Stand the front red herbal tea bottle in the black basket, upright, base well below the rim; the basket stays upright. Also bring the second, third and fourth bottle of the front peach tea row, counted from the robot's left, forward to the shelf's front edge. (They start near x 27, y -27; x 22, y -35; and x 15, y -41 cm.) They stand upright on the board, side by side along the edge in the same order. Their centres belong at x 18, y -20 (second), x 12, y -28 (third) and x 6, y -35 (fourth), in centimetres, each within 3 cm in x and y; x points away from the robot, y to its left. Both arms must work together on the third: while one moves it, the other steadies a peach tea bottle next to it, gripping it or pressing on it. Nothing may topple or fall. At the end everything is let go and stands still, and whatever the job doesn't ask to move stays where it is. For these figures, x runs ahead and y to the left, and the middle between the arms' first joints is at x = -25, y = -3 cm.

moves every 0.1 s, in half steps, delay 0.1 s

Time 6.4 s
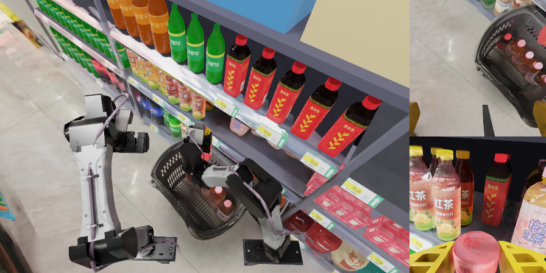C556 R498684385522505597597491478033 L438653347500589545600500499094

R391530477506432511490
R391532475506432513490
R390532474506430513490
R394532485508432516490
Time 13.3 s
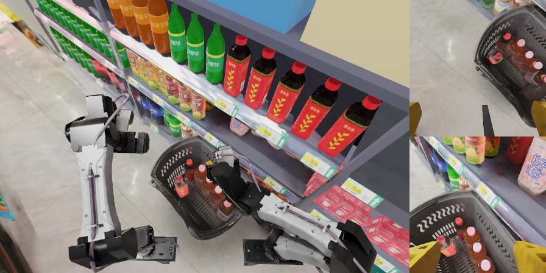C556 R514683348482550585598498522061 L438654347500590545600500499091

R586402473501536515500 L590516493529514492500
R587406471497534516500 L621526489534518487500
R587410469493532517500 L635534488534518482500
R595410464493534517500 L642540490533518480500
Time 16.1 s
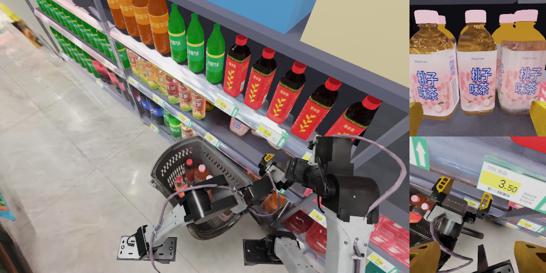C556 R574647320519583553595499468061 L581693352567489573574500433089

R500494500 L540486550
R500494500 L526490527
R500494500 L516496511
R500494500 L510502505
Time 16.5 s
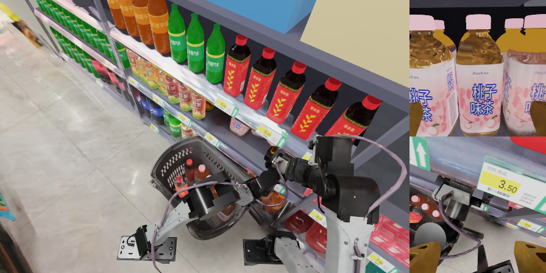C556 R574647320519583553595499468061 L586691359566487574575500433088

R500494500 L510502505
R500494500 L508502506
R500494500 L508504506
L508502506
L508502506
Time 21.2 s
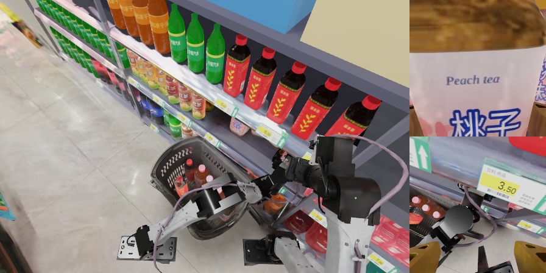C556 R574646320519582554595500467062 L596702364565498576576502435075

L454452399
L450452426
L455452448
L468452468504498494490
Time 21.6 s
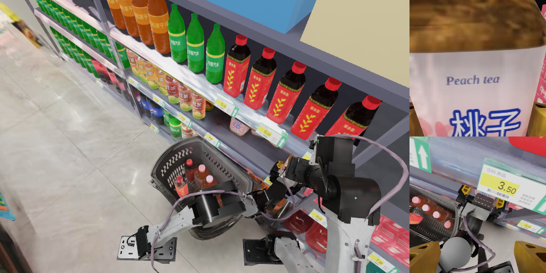C556 R574646320519582554595500467062 L591702348568498574574501432075

L480450479504496494490
L486450484504496494515
L486450484504496494515
L486450484504496494510
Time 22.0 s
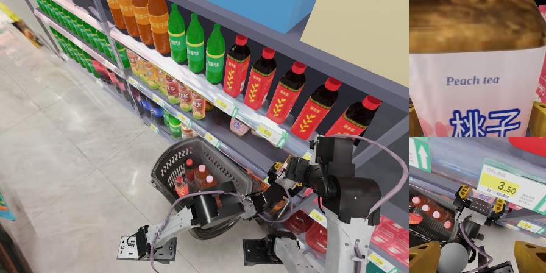C556 R574646320519582554595500467062 L589701346568498574574501432084

L487454485505498496500
L485458486
L485460486
L474456473
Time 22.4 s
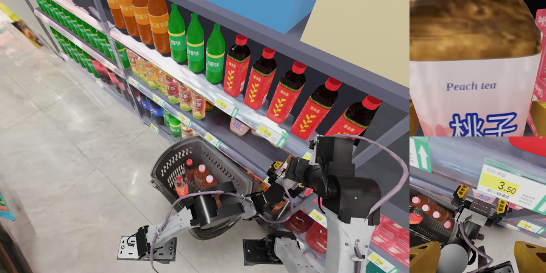C556 R574646320519582554595500467062 L589701346568498574574501432089

L461452460503498497500
L442446439503498495500
L429440427504496494500
L410440465506496494492
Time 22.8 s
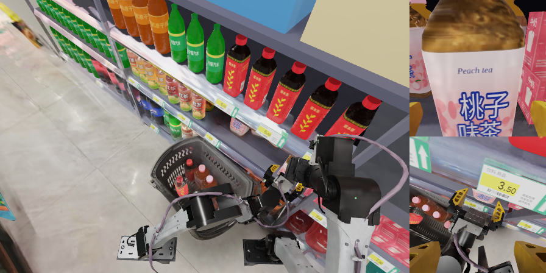C556 R574646320519582554595500467062 L584699340568498573573501432089

L398444511510496492492
L398450560512498492484
L403458589513498494488
L436472599511502494495
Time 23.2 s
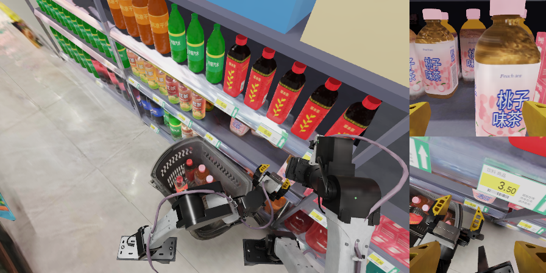C556 R574646320519582554595500467062 L570694344567492574574499433073

L465482596511506494500
L494486589509510497500
L513496589506510500500
L527500575503510503500
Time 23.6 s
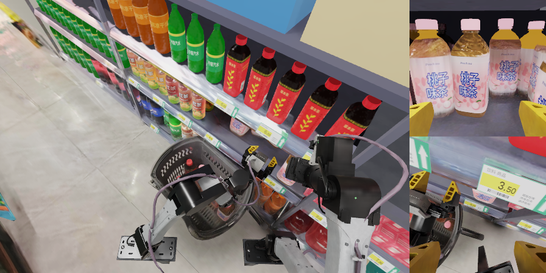C556 R574646320519582554595500467062 L563691363565487575575499434070

L535496566503508501500
L535492547502508499500
L528492533
L516496516
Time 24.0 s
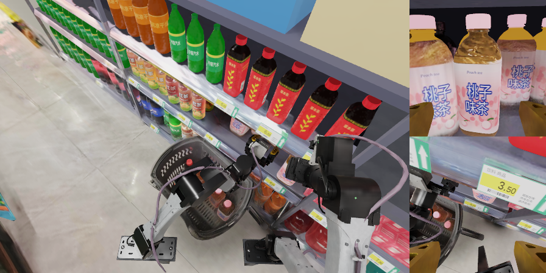C556 R574646320519582554595500467062 L568691375567487573574501432070

L506498504
hold
hold
hold
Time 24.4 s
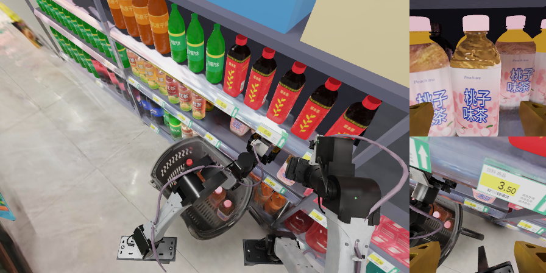C556 R574646320519582554595500467062 L570691377569486571572501431070

hold
L505514509495504504500
L514528516492512507500
L530542532489522510500
L542554543487530513500
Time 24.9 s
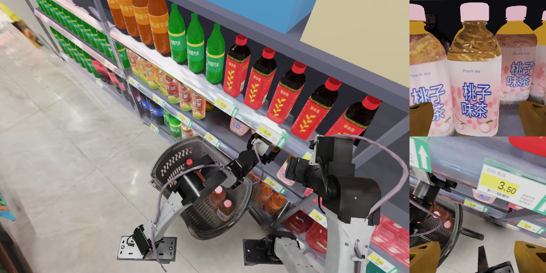C556 R574646320519582554595500467062 L571693378570490570571501429070

L548548543492528507500
L551534538497522503500
L547522528498514501500
L542514524500510500500
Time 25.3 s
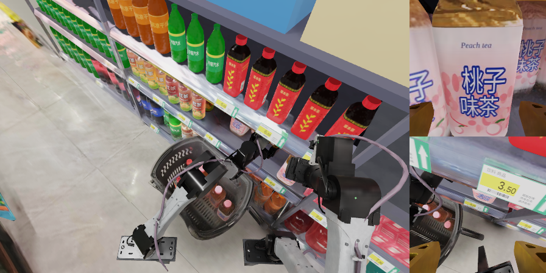C556 R574646320519582554595500467062 L578704388578500562562500422070

L539502504501504497500
L539498489
L542498480
L550498473
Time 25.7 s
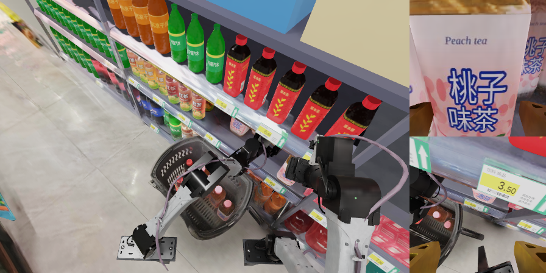C556 R574646320519582554595500467062 L583705391580499560560500420070

L556498458502500499500
L561496442504504501500
L562498433503506501500
L566498425503510501500
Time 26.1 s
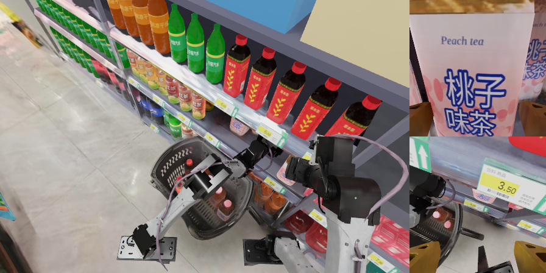C556 R574646320519582554595500467062 L587705391576499565565500424070

L557496432504512501500
L547496444504514501500
L505470458506514498500
L468442468509512495500
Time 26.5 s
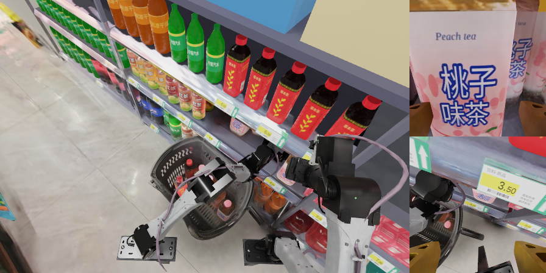C556 R574646320519582554595500467062 L592705385577499564564500423070

L435438469509504495500
L414416482510494492500
L406400485513470489524
L406404479513452489524
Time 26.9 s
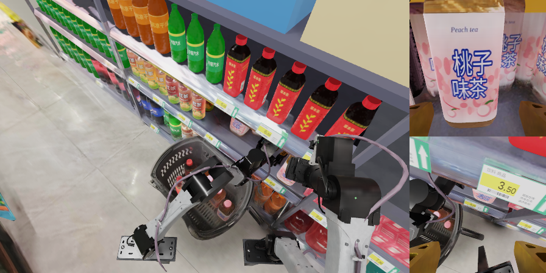C556 R574646320519582554595500467062 L582704380578498563563500422077

L410422482514434491511
L414438482513424494500
L420454499511420494500
L415462518509418497500
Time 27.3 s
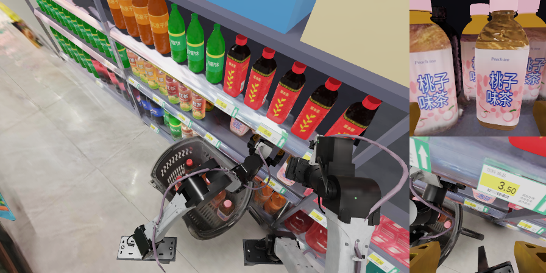C556 R574646320519582554595500467062 L571696378558490581581500442093

L437468538508438497500
L464476550504460501500
L484490533503478501500
L487504517499488504500
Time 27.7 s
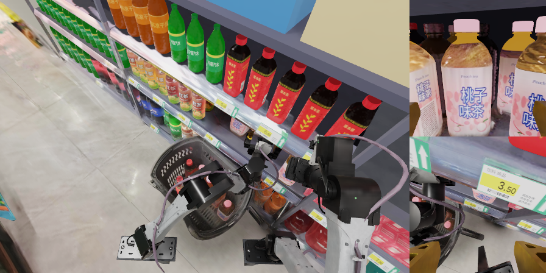C556 R574646320519582554595500467062 L565690382534485593594499465093

L487506506499490504500
L491502503499494504500
L492502503501494504500
L494502502501494504500
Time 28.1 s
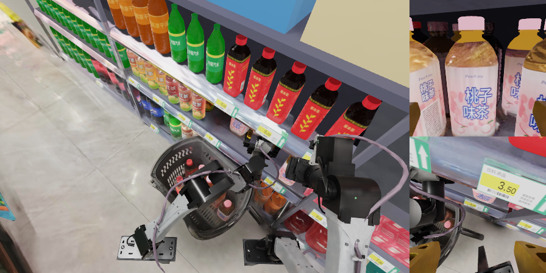C556 R574646320519582554595500467062 L564691384532486594595500467093

L494500502501494504500
L494500502501496504500
L494498502
L494498502
L492498503
L492498503501494504500
L492498503501494504500
L492498503501494504500
L497506516497496503500
L502512531493496504500
L508522556487496506500
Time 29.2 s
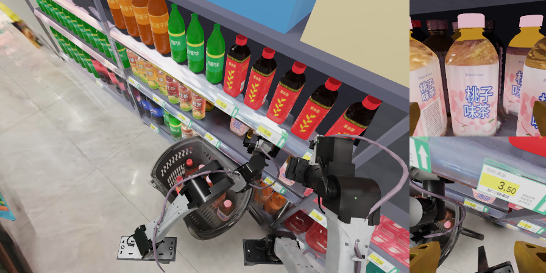C556 R574646320519582554595500467062 L564691384532487594595501468093

L512530574482498504500
L517530577487500498500
L520526571492502494500
L524524559496504495500
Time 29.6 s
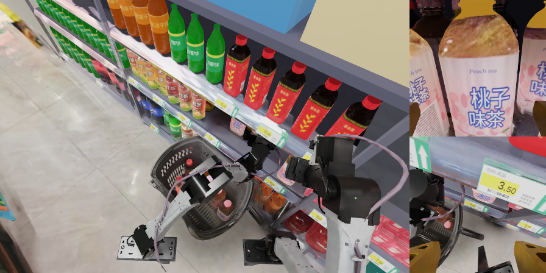C556 R574646320519582554595500467062 L566697397528497596596504472093

L523524551498504494500
L520512540499504496500
L513506538
R496512499511502496494 L504500526499502498492
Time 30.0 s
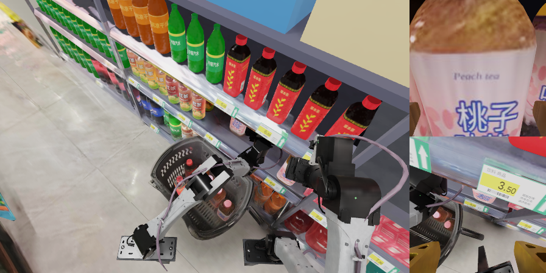C556 R574646320519582554595500467062 L570701405529498596596502471093

R491524499521504493494 L503500516501504497492
R482552510528508490500 L500500506499502498484
R483566518534516487500 L501502504500502500484
R486578528539522485500 L491478473503500495484
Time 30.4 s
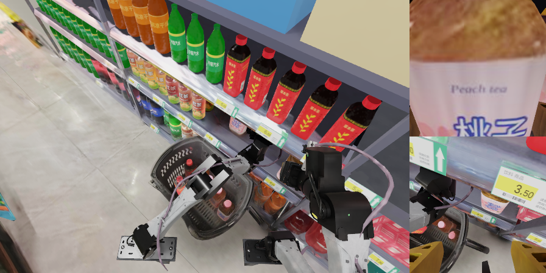C556 R570649322517575564596502472056 L570701408530498595595502470083

R494584534541530484500 L483454444504498492484
R499582536547536482500 L473456418503506495492
R501578540552538478500 L469456407503510495492
R504578543545538470500 L453456410503522495492
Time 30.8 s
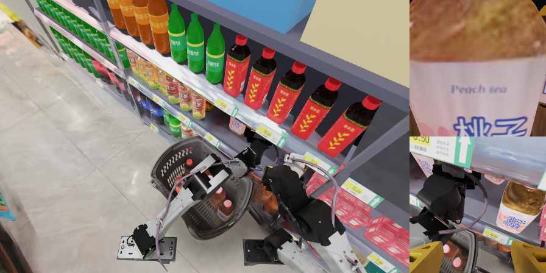C556 R561665329521555581596504471056 L566701402532498595595502468082

R510576541537536465500 L440456421503532495490
R515562533528534465500 L436456429504546494490
R518554523523530467500 L439456436504556494490
R523540518520528470500 L446456453505560496490
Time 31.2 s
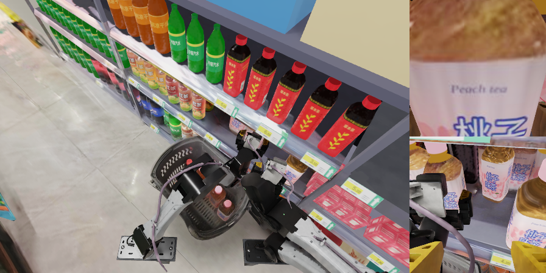C556 R558676338535537586592504461056 L558701390544498590590502456081

R526538515516526472500 L454456463505562496490
R525538513511524471500 L468462473504564494490
R526538508507522470500 L474468479504566494490
R527538506501520470500 L480480484501566496490
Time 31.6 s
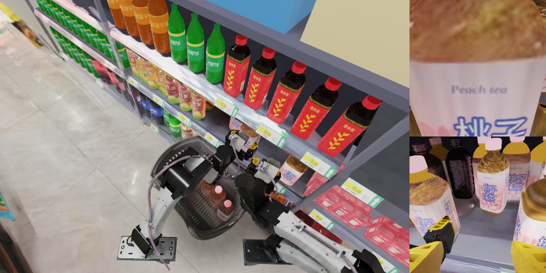C556 R558681344547520586587507451056 L548701386571499570570501429081

R525538504499520471500 L481492487499566498490
R524534503498518475500 L485492486499560498490
R524534503496518476500 L489490487499552496490
R526532502494518477500 L495490485499536496490
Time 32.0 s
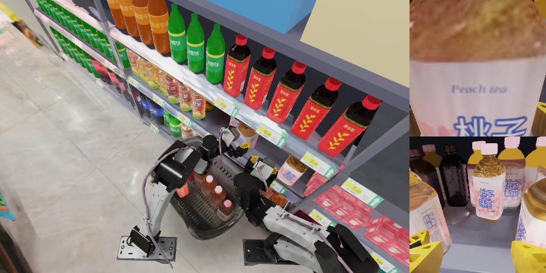C556 R558684348553513584584505446056 L544701387587499549549501413081

R524534503492516477500 L501490485499522496490
R523534507493512479500 L503490489497512497490
R521534512491510480500 L503490491497508497490
R520526527494510481500 L503490491497506497490
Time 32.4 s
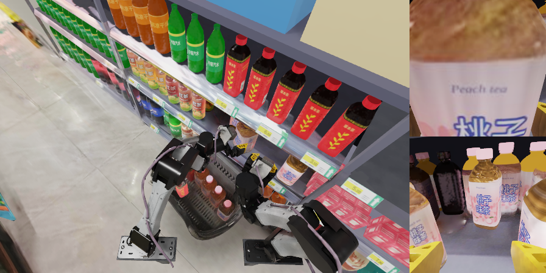C556 R560686352559505581580506441056 L543701386593499538538501407081

R518514542499510484500 L504490492497506497490
R530510558497510484500 L504490492497506497490
R537508566495508485500 L504488492497506497490
R544508568496506487500 L504490492497506497490
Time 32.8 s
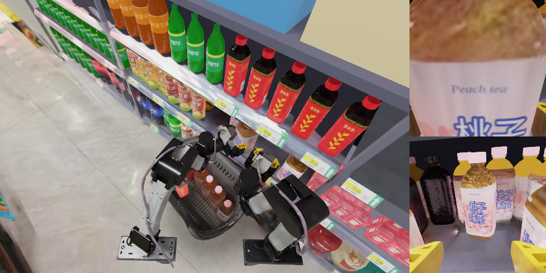C556 R565688359566500575575504434056 L543701386593499537538501407081

R542508568496504489500 L504488492497506497490
R541508571495502491500 L504490492497506497490
R541508571497502491500 L504490492497506497490
R533508561497500492500 L504488492497504497490
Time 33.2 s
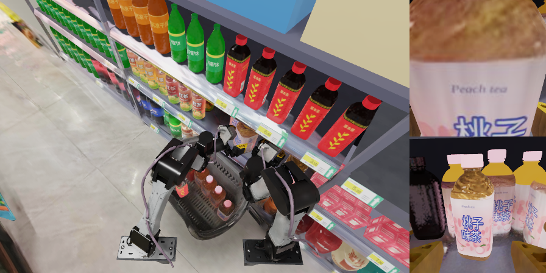C556 R575688370571497570570501429056 L543701386593499537537501407081

R525514549496498493500 L504488492497504497490
R510510528496496495500 L504488492497504497490
R501508516 L504490492497504497490
R496508508 L504490492497504497490
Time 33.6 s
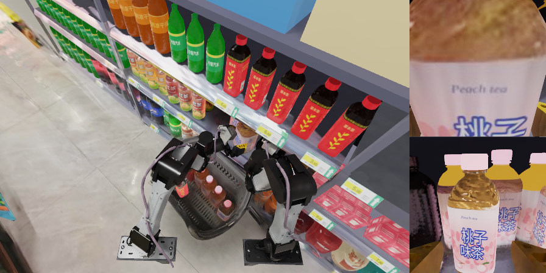C556 R579689376572495569569499428056 L543701386593499537537501407081

R497508505 L504490492497504497490
R499508504 L504490492499504496490
R499508504 L504490492497504497490
R499508503 L504490492497504497490
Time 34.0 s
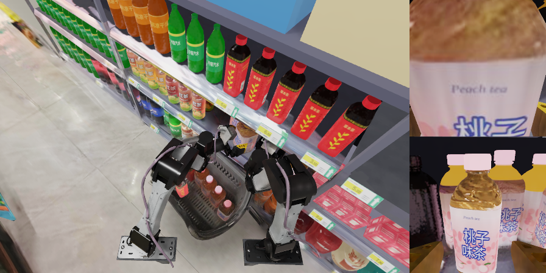C556 R579689377571495570570499429056 L543701386593499537537501407081

R499508503 L504490492497504497490
R499508503 L504490492497504497490
R499508503 L504490492497504497490
R499508503 L504490492497504497490
R499508503 L504490492497504497490
R499508503 L504490492
R499506503 L504490492
L502492493
L501492496
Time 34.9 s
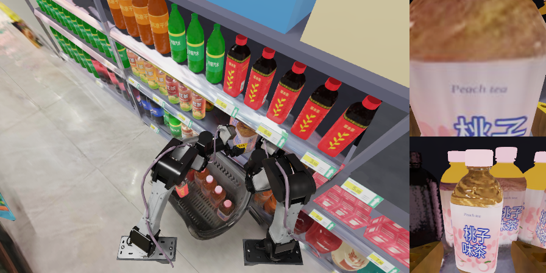C556 R579690377571496570570497429056 L543701386593499537537499407081

L501492496
L503492495
L503492495
L503492495
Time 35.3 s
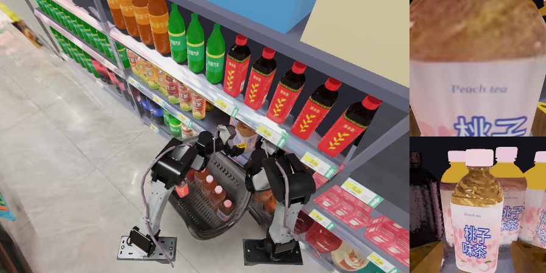C556 R579690377571496570570498429056 L543701386593499537537498407081

L503492495
L503492495
L503492495
L503492495
L501494496
L501494496
R509504509497502503500 L501494497
R517510520496506506500 L501494497
R532512533496508508500 L501494497
R542510543499512509500 L501494497
R546512544499510509538 L501494497
